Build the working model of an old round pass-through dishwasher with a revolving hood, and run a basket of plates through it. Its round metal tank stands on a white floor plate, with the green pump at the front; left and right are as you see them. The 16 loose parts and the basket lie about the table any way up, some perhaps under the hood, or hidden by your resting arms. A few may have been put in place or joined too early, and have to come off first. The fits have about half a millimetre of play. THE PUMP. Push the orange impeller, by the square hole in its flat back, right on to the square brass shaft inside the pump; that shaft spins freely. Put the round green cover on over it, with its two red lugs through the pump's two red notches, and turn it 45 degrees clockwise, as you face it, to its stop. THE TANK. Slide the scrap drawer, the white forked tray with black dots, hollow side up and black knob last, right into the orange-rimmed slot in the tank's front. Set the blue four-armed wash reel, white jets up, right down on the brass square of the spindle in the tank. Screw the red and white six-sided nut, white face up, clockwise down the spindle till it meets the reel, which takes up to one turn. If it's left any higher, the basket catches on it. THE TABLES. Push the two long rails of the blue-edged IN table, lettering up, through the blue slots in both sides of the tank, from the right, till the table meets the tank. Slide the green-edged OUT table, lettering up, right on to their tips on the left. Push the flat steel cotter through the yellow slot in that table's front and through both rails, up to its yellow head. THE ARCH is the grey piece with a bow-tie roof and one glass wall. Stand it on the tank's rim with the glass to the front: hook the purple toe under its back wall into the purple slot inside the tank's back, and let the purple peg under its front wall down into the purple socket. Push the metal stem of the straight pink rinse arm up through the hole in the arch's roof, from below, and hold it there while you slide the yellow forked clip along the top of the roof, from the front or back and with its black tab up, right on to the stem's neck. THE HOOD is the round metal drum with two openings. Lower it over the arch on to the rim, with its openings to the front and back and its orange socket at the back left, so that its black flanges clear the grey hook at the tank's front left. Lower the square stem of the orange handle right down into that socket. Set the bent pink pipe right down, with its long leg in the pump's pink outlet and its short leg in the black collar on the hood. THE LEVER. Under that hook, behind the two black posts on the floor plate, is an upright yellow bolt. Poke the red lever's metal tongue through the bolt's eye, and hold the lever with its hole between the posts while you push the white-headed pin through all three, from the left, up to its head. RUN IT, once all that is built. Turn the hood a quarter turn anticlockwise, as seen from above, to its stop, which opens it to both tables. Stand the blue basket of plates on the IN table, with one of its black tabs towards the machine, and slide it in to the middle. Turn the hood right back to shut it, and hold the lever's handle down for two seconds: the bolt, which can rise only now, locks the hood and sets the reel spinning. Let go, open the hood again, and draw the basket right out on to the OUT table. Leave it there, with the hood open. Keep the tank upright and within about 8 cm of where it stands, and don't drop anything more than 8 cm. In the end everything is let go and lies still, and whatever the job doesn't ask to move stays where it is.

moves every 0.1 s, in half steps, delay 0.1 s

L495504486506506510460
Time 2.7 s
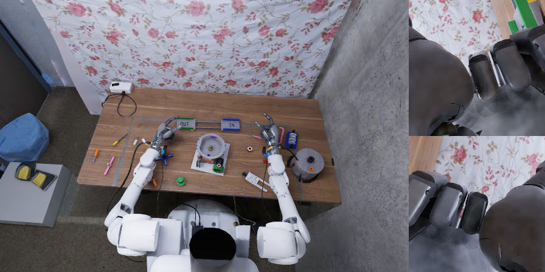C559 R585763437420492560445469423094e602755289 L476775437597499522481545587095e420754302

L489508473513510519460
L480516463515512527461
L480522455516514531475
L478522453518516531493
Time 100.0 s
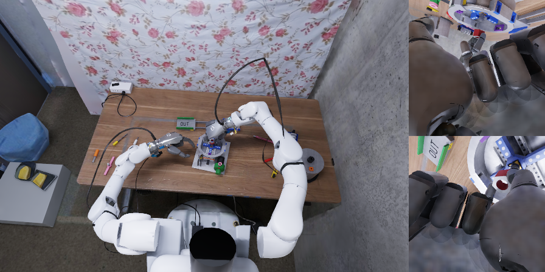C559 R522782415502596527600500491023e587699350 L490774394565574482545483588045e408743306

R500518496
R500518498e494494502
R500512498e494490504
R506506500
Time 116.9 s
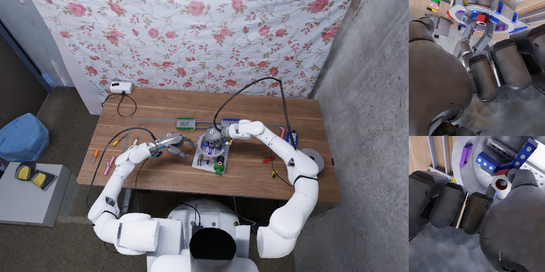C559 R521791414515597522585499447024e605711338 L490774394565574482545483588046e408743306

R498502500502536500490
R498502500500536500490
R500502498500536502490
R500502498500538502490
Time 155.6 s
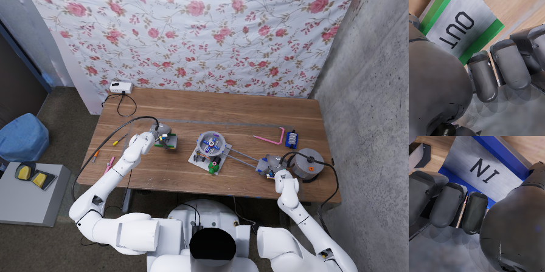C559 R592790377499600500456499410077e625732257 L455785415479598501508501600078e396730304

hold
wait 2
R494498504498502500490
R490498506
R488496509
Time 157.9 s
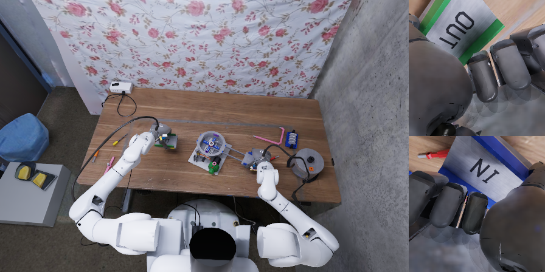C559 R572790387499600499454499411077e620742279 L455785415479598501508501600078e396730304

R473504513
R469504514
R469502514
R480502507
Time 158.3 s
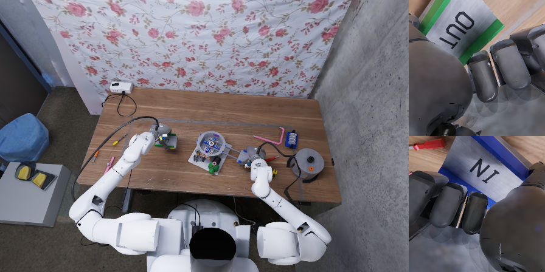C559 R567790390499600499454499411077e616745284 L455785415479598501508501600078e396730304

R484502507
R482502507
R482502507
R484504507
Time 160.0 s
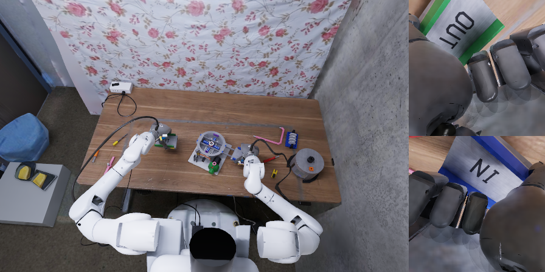C559 R559790394499600499454499411077e612747292 L455785415479598501508501600078e396730304

R492502502
R490502502
R490502502
R494502502
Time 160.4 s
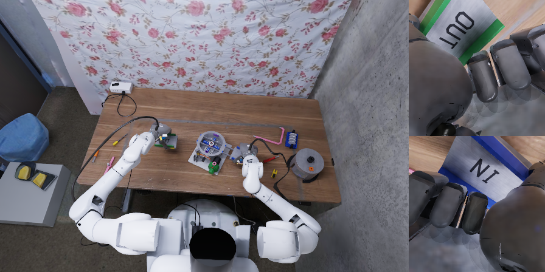C559 R558790395499600499454499411077e611748293 L455785415479598501508501600078e396730304

hold
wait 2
R484502507
R471500513
R467500516
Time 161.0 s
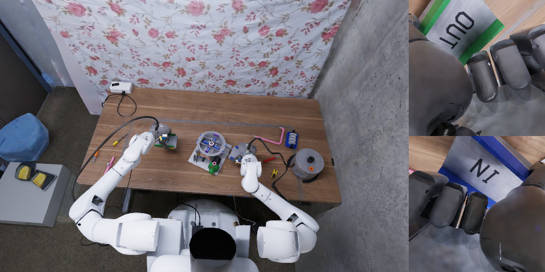C559 R556790396499600499454498411077e609749295 L455785415479598501508501600078e396730304

R471502513
R477502511
R482500509
R484500507
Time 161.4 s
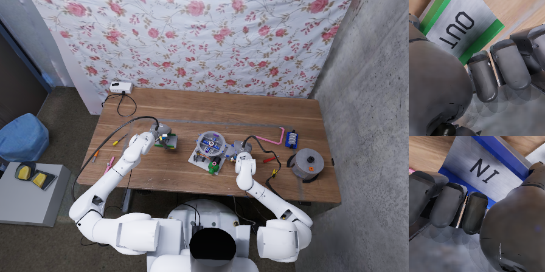C559 R551790399499600499454498411077e605750299 L455785415479598501508501600078e396730304

R484502507
R486502507
R488500505
R490500504
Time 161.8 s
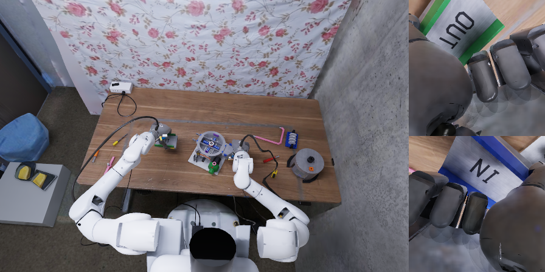C559 R548790400499600499454498411077e602751301 L455785415479598501508501600078e396730304

R492502502
R494502502
R496500500
hold
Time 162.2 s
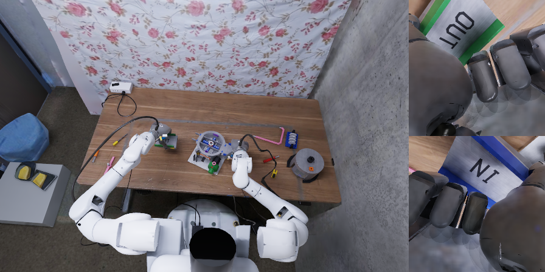C559 R547790401499600499454498411077e602751302 L455785415479598501508501600078e396730304

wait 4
R500500504500492500490
R502502508500484500490
R506500508500482498490
R506500506500482498490
R506502508500480498490
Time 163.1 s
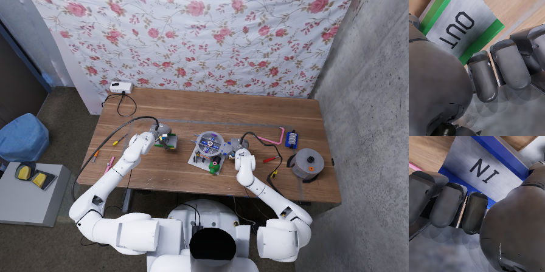C559 R547790403499600499463499407077e605749301 L455785415479598501508501600078e396730304

R506502508500480498490
R506502508500480500490
R506502508500480500490
R506500510500482498490
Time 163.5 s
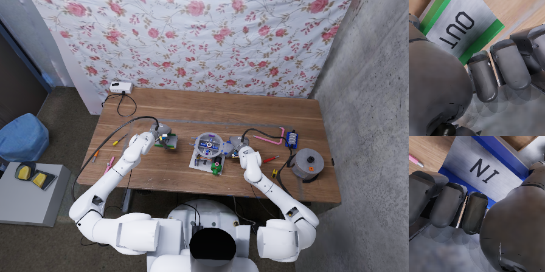C559 R547790405499600499477499403077e610746300 L455785415479598501508501600078e396730304

R506500510500482498490
R507502512500480498490
R505502512500480498490
R506500506500490498490
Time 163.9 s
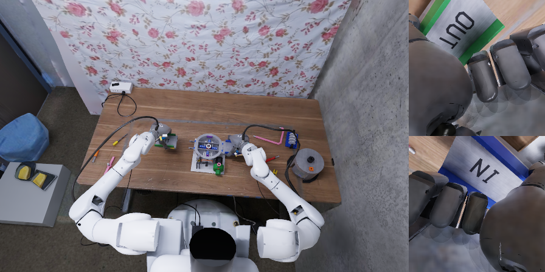C559 R547790407499600499491499400077e613743300 L455785415479598501508501600078e396730304

R506500502
R506502500
R506502500
R506502500
R506502500
R506502500
R504502500
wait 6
R498500500 L518508493
R492502500 L535516488
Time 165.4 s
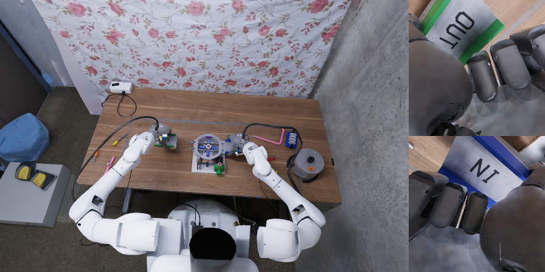C559 R547790407500600499494499400077e614742300 L455785415479598501508501600078e396730305

R492502500 L549520484
R492500500 L543516486
R494500500 L536506492
R494502500 L528504497
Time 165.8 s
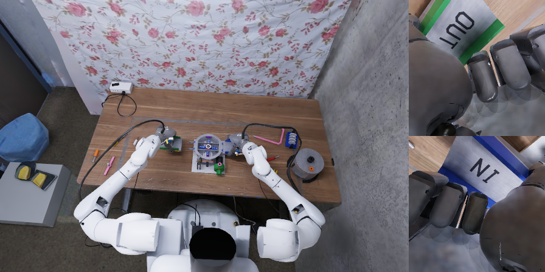C559 R547790407501600499494499400077e614742301 L462789412479598501508501600078e399734305

R494502500 L520500499
R494500500 L516498499
R494500500 L516496501
R494502500 L518498499
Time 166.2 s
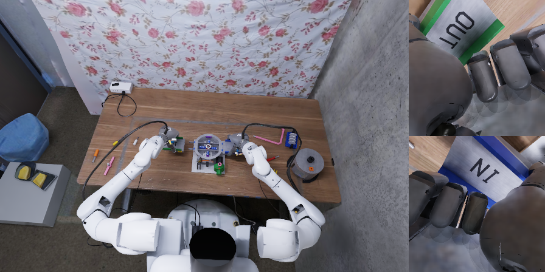C559 R547790407501600499494499400077e614742301 L466789412479598500508501600078e400735306

R494500500 L518498499
R494500500 L518498501
R494502500 L514496501
R494502500 L508496502
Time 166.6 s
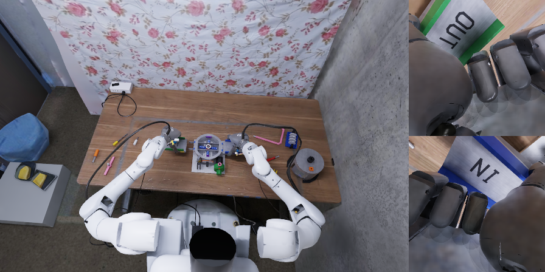C559 R547790407501600499494499400077e614742301 L469789411479598500508501600078e402736307

R494500500 L504496502
R494500500 L504498502
R494500500
R494502500
R494502500 L500496502
R494500500 L500496502
R494500500
R494500500
R494500500
R494500500
R494500500
R494500500
R494500500
R494500500 L506502500
R494500500 L512502499500498502490
R494500500 L516502499
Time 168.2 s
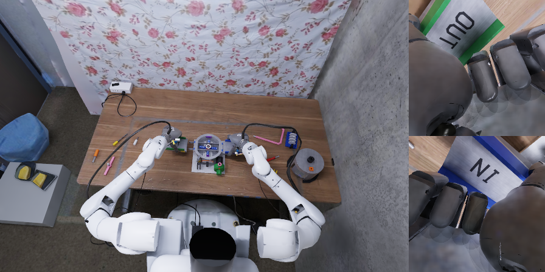C559 R547790407501600499494499400077e614742301 L469789412478598501508501600078e402737307

R494500500 L518502497
R494500500 L512502499
R494500500 L512502499
R494500500 L512502499
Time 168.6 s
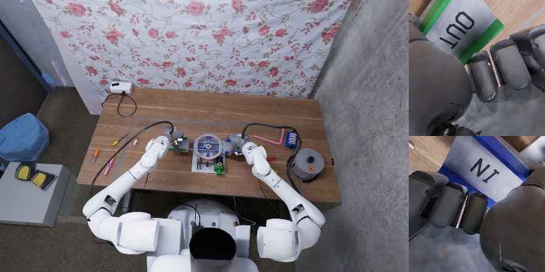C559 R547790407501600499494499400077e614742301 L472789412478598501507501600078e404738308

R494500500 L508502498
R494500500
R494500500
R494500500
R494500500
R494500500
R494500500
R494500500
R494500500
R494500500
R494500500
R494500500
R494500500
R494500500 L510500500
R494500500 L518498499
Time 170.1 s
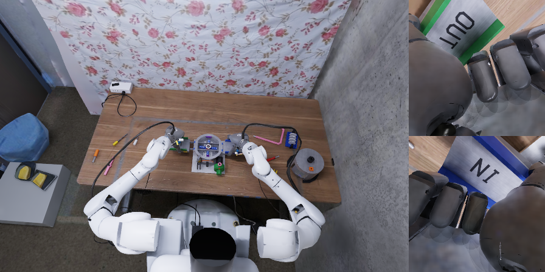C559 R547790407501600499494499400077e614742301 L473789411478598501507501600078e405739309

R494500500 L520498497
R494500500 L518498499500500498490
R494500500 L514498499
R494500500 L514498499
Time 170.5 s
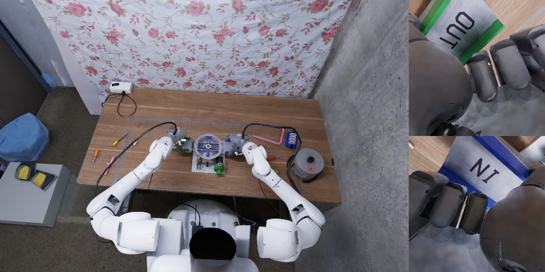C559 R547790407501600499494499400077e614742301 L476790411478598501507501600078e407740310

R494500500 L516498499
R494500500 L514498499
R494500500 L512498499
R494500500 L512498499
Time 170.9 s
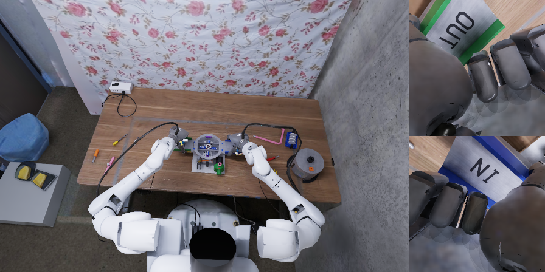C559 R547790407501600499494499400077e614742301 L478790411479598501507501600078e408741310

R494500500 L510498500
R494500500 L506498500
R494500500 L506498500
R494500500 L506498500
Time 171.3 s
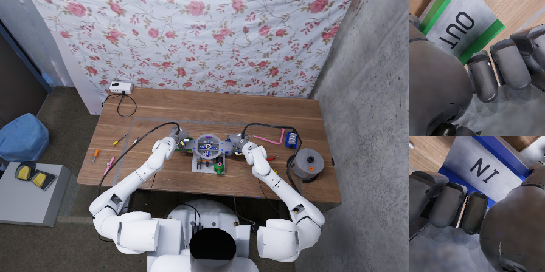C559 R547790407501600499494499400077e614742301 L479789411478598500507501600078e408741311

R494500500 L506498500
R494500500 L506498500
R494500500 L506498500
R494500500 L506498500
R494500500 L506498500
R494500500 L506498500
R494500500 L506498500
R494500500 L506498500
R494500500 L506498500
R492500498 L506498500
R492500498 L508496500
R490500500 L508496500
R488500503500498502490 L508498500
R488500501 L510498500
R488500499500502502490 L510498498
R488500499 L510498498
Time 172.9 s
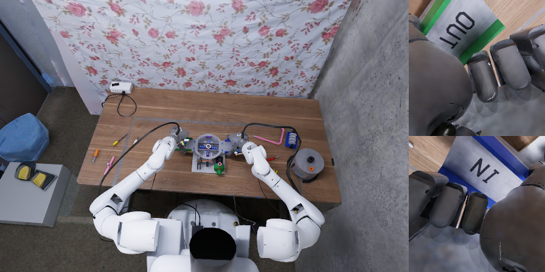C559 R547790408501600499494499400077e613742301 L479789411478598500506501600078e409741311

R488502499500498502490 L510498498
R488500499 L510498498
R488500499 L510498498
R488500499 L510498498
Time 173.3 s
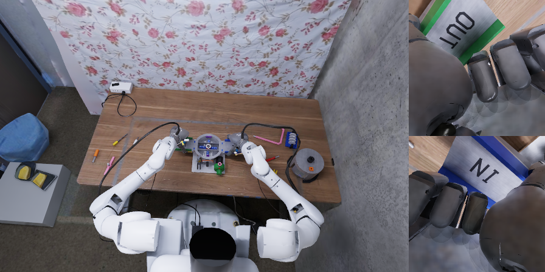C559 R547790408501600499493499400077e613742301 L479789411478598500506501600078e409741311

R490500498 L510498498
R490500498 L510498498
R488500497 L510498498
R488500497 L510498498
R490500498 L510498498
R490500498 L510498498
R488500497 L510498498
R488500497 L510498498
R490500498 L510498498
R490500498 L510498498
R492500498 L508498498
R496502500500500500490 L504500498
R496502500
R496502500 L504498500
R496500500 L504498500
R496500500 L504500498
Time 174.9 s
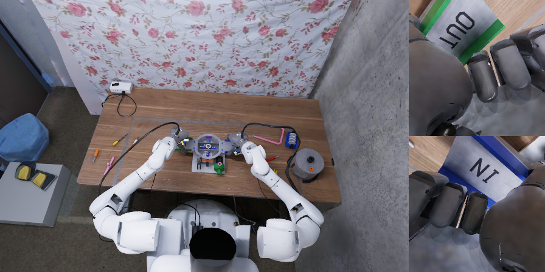C559 R547790408502600499493499400077e613742302 L479789411479598501506501600078e408741311

R496502500 L504500498
R496502500 L504498498
R496502500 L504498498
R496502500 L504500498
R496500500 L504500498
R496500500 L504498498
R496502500 L504498498
R496502500 L504500498
R496502500 L504500498
R496502500500500502519 L504498498500500500519
R496500500500500502519 L504498498500500500519
R496500500500500502514 L504500498500500500513
R494500498 L496504502
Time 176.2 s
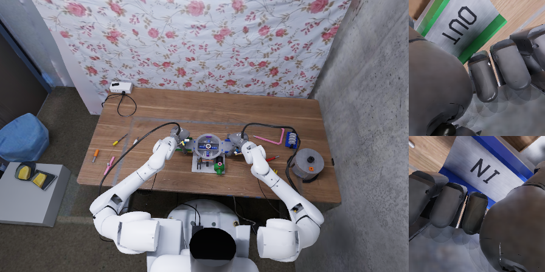C559 R547790408502600499493499400089e613742302 L481789411479598501507500600090e409742311

R494500498 L494504502
R494500498 L492502502
R494498498 L490502504
R494476498 L494480504
R496456500 L498460504
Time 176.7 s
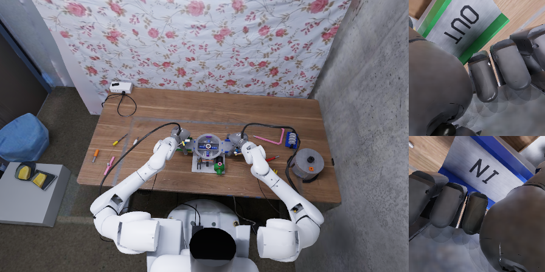C559 R547790408501600498493498400091e613742302 L481789410479598500507501600091e409742311

R498430506 L474450507502492496460
R502418508 L448458508502486490460
R500434506 L444476505500486494460
R500446506 L438488503500484494475
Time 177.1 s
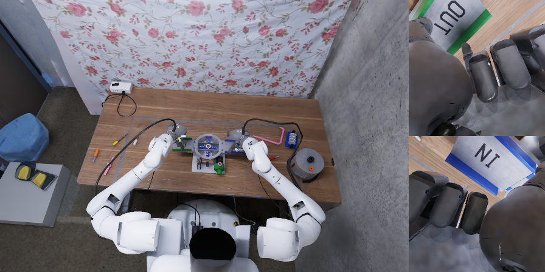C559 R546779407501600498493498400091e614740304 L477780411484599500502500600042e406739310

R500452502 L428492501499482488492
R500446504 L412494504499480488500
R500462504 L440498505498486496500
R500482504 L440500505500486496500
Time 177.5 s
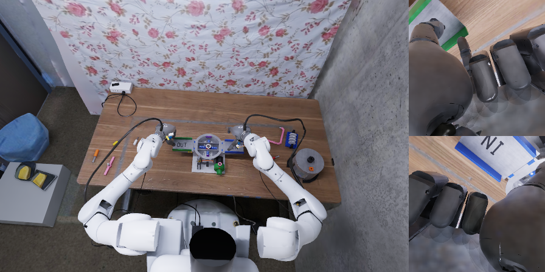C559 R546771408501600498493498400091e615737307 L465778411492600498492501600024e401737303

R500494502 L430502505500482492500
R500496502e508486508 L410504506500478492500
R500496502e510484508 L412510508500478492500
R500494502 L412516508500478494500
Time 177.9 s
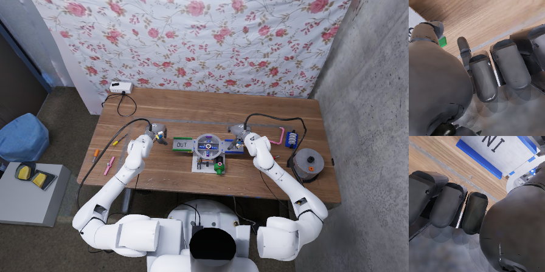C559 R546770408501600498493498400091e616736307 L454778412499600498481501598024e398736297

R498494500 L414518508500480496500
R498496500 L414518510502480496500
R498496500 L414518510502478496500
R500496500 L418520508500478496500
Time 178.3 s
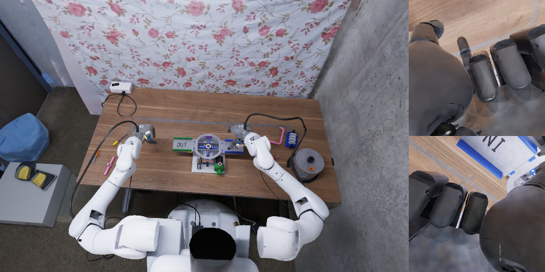C559 R546770408501600498493498400091e616735308 L438780415503600500468501595024e397736291

R500496502 L418520508500478494500
L418520510502478494500
Re506488506 L416520508502480496500
Re506488506 L418522508500480496500e496496490
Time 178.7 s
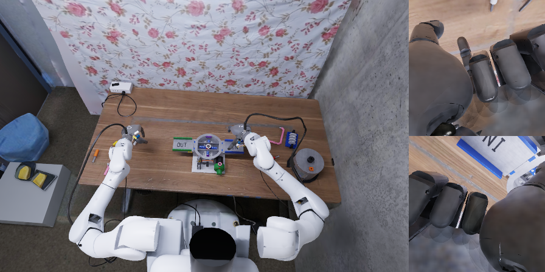C559 R546770408501600498493498400091e616735308 L424783417507600503455501589024e397737288

L418520508500478496500e498498494
L418520508502478496500
L420522506502480494500
L420526504502480496500
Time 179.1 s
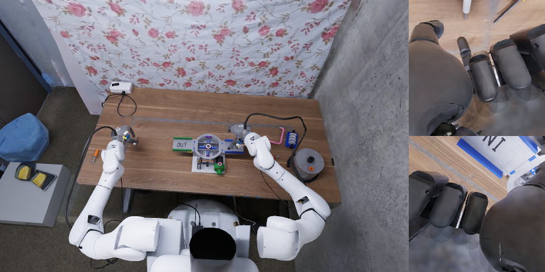C559 R546769408501600499493499400091e617734308 L410787419511599506443501582024e398738286

L420524504504480496500
L422528502504480496500
L428530499502480496500
L440526499502484496500
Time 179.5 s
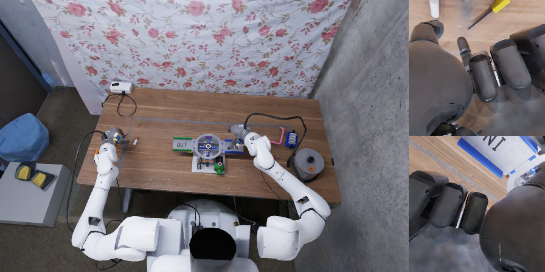C559 R546769408501600499493499400091e617734308 L396791420513599511433501574024e399740285

L452518502504486498500
L466508502502492500500
Re504490506 L474508501500494500500
Re506490506 L472508501502492500500
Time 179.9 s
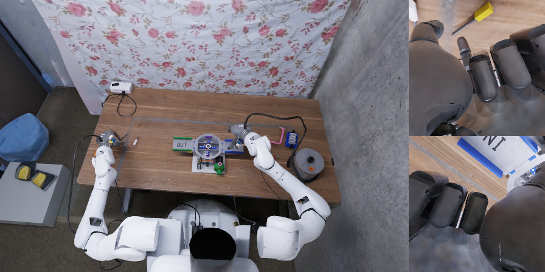C559 R546769408501600499493499400091e617734308 L389795420514598513428500569024e401742285

L472508501502492498500
L474508499500494498500
L476506501
L478504501502496500500
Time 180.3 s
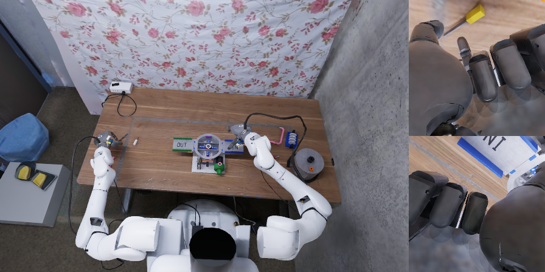C559 R546769408501600499493499400091e618732309 L385796420514598515425501567024e401743285

L478506501502494500500
L480506499
L486504499
L490500500
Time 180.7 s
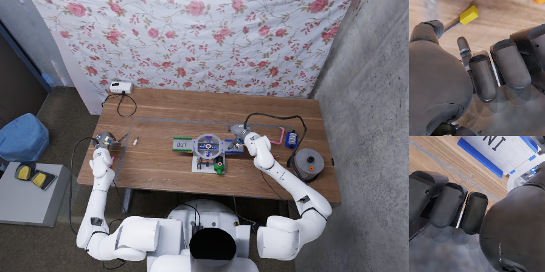C559 R546769408501600499493499400091e618732309 L382797420514598516424500565024e402743286

L492498500
L492500500
L492500500
L494500500
L494500500
L494500500
L494498500
L494498500
L494500500
L494500500
L494500500
L482514509500496500500
L473530515498494500500
L471542517498494500500
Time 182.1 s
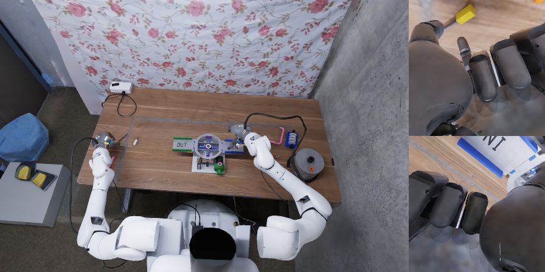C559 R546769408501600499493499400091e618732309 L380799422514598517423500564024e402744287

L473542521
L481538515498496500500
L488532511
L496528506
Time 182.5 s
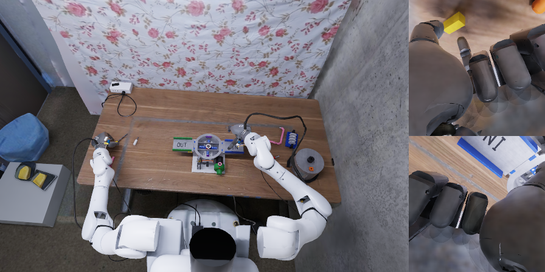C559 R546769408501600499493499400091e618732309 L376807425513598517421500562024e404745293

L498528504
L498516502
L498506500
L496500500500500500476
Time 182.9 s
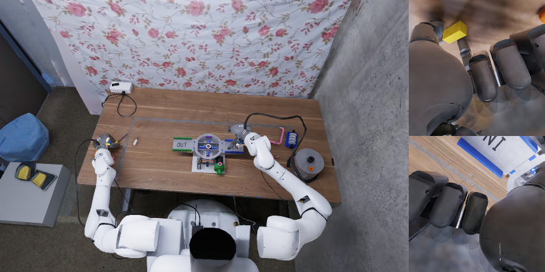C559 R546769408501600499493499400091e618732309 L377811426513598516421500562024e406746295

L496502498500500500476
L496502498500498500494
L496500498500498500494
L496500498500500500494
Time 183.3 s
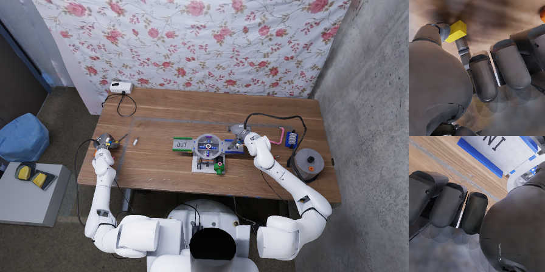C559 R546769408501600499493499400091e618732309 L377811426514598517421500561009e406746295

L494482498
L494464496
L492444498
L494438498
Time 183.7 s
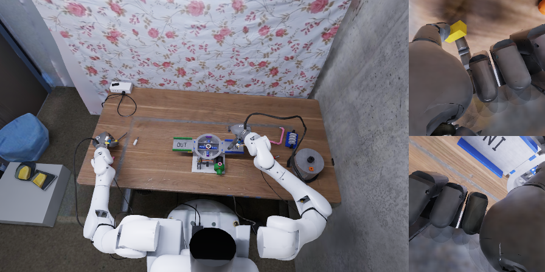C559 R546769408501600499493499400091e618732309 L377806426514598517421501562009e405745294

L494460498
L494486498
L496504494
L494504494
